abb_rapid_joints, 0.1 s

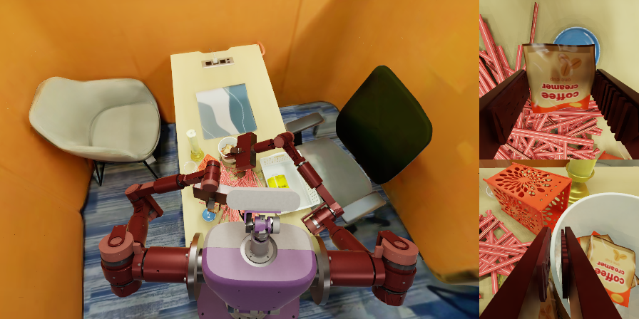R joints 155 -103 55 60 -127 69 -55, 536 117 85, 10 76 -64, 99 -3 11, 7. L joints 18 78 -24 -113 -73 119 98, 289 169 77, -17 7 -98, 19 98 3, 49. Camera -91 45 1225, 47 1 -88, 2 -100 0
T_ROB_R: MoveAbsJ [154.7,-103.3,55.2,59.9,-127.1,69.2,-54.7], vmax, fine, tool0;
T_ROB_R: g_MoveTo 6.5;
T_ROB_L: MoveAbsJ [17.8,78.1,-24.0,-112.9,-73.0,119.0,98.2], vmax, fine, tool0;
T_ROB_L: g_MoveTo 49.2;

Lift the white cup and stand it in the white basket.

T_ROB_R: MoveAbsJ [155.8,-103.1,55.7,61.7,-126.9,71.0,-53.1], vmax, fine, tool0;
T_ROB_R: g_MoveTo 0.0;
T_ROB_L: MoveAbsJ [12.3,79.2,-26.6,-111.7,-77.9,118.4,86.0], vmax, fine, tool0;
T_ROB_L: g_MoveTo 35.9;
